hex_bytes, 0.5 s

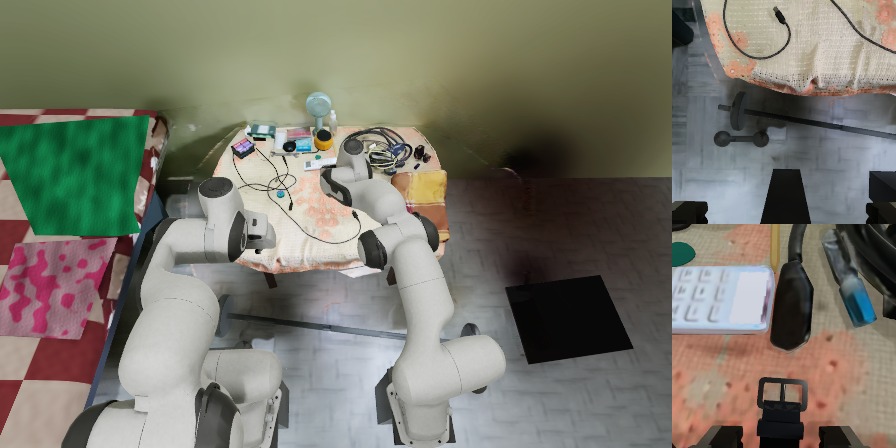R 54 1197 954, -8 95 31, 98 2 18, 38. L -242 906 459, -1 100 -2, 100 1 5, 78. Camera 1216, 2 86 52, 100 -2 0

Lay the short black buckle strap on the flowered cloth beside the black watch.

82C8054ED7FA7EF801000800800800800800800000
